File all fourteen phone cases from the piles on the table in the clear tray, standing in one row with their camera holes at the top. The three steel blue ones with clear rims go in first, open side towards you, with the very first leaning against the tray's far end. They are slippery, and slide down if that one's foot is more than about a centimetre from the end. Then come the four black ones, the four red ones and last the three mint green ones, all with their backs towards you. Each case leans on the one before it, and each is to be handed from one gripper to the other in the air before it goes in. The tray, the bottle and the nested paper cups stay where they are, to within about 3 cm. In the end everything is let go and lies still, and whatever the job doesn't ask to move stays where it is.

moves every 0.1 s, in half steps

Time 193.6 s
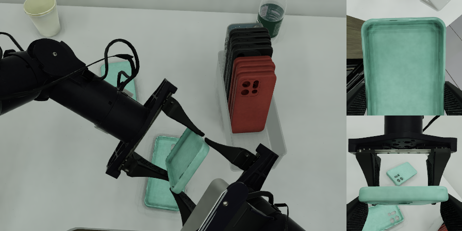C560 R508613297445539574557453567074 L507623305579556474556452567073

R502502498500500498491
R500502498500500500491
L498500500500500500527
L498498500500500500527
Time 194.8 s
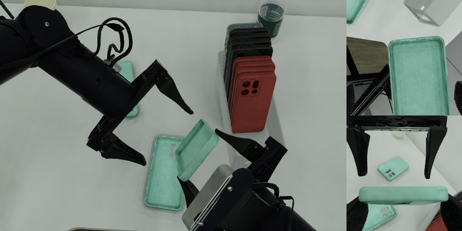C560 R513612303454540579565454561073 L500624314568569475569452553098

R585470585482562503490 L506568526534532543500
R593478583474566502490 L504568522534532543500
R592494571464564501490 L499568516534532543500
R585504561458562503490 L497568512534532543500
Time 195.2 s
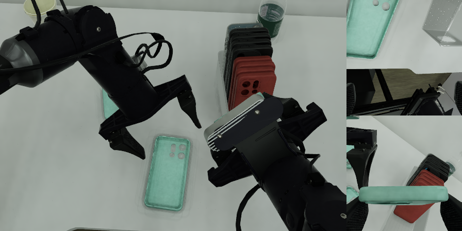C560 R528609316486552584584462538073 L501634317545587479587462530098

R572518552450556506490 L495566510533534541500
R560524549447550510490 L493564511533534541500
R542530553443542519490 L493556511533534539500
R529532558444536527490 L493550511533534537500
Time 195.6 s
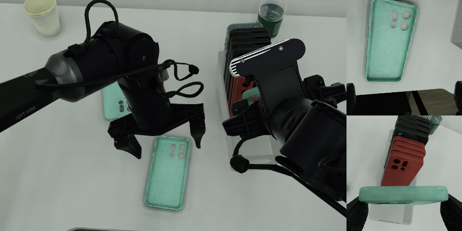C560 R538613324506573568594473520073 L500643318524596486597477509098

R515532567450528532490 L495540510531530534500
R510530573457522536490 L497534512529528530500
R505520566471514533490 L499522510522520522500
R503510556482508528490 L499516510517516517500
